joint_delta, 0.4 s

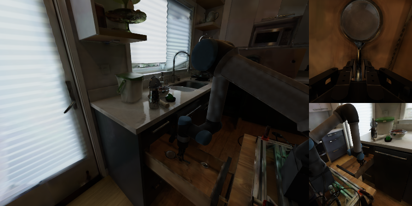R joints -193 -25 115 -180 -90 -24, 505 25 -278, 0 0 -100, 20 -98 0, 17. Camera 231 582 351, 63 -69 -36, -74 -67 -2

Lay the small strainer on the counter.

R498484504515501504484
